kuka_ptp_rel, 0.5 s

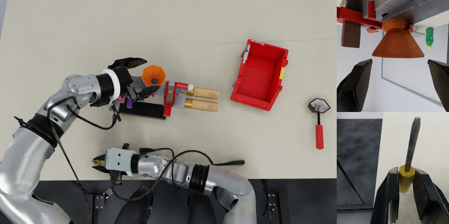R joints -54 -18 69 0 46 13 13, 192 183 47, -4 96 -27, 100 4 -2, 15. L joints -119 62 -119 14 77 -5 36, 386 57 199, 47 -74 -48, 84 54 0, 65. Camera 137 -6 823, 26 2 -97, 8 -100 0

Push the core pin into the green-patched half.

R: PTP_REL {A1 0.10, A2 -10.39, A3 -9.55, A4 -13.05, A5 14.89, A6 6.57, A7 -1.69}
R: GRIP(0.0)
L: PTP_REL {A1 -2.01, A2 5.46, A3 -0.10, A4 -3.22, A5 -0.46, A6 -1.24, A7 4.13}
L: GRIP(64.7)
